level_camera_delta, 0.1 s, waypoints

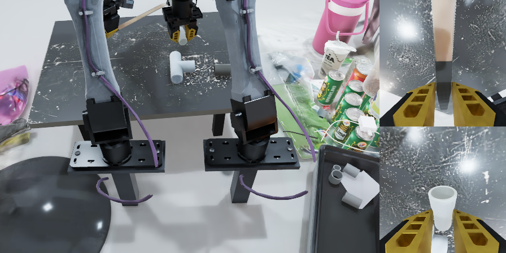R -18 549 803, -1 100 3, 96 0 27, 24. L -232 508 768, 1 100 -9, 79 -6 -61, 20. Camera 586, 1 77 64, 100 -1 0

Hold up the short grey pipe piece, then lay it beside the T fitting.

R501517491496501498476 L501494508508474503480
